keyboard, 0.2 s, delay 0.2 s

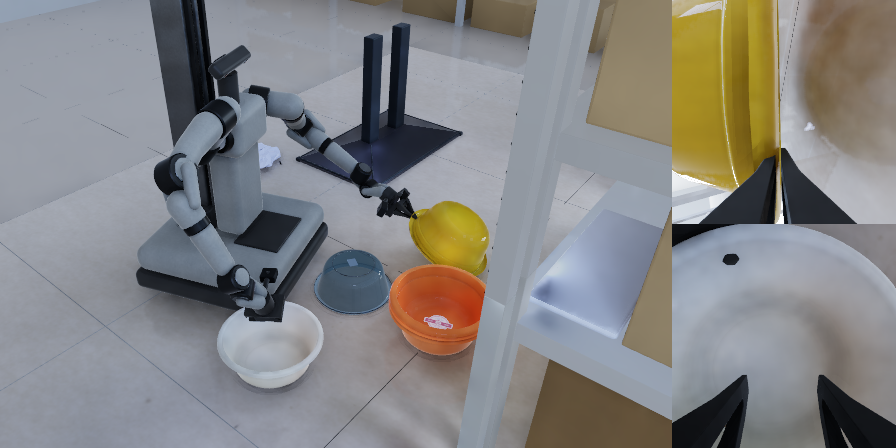R -176 1171 1252, 16 90 42, 98 -10 -16, 44. L 269 1176 1762, 74 42 -53, -42 90 12, 3. Camera 1333, 0 56 83, 100 0 0

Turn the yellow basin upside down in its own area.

R> a10 s7 k2 q3 L> d1 f10 s3 i2 q2 l1 x3
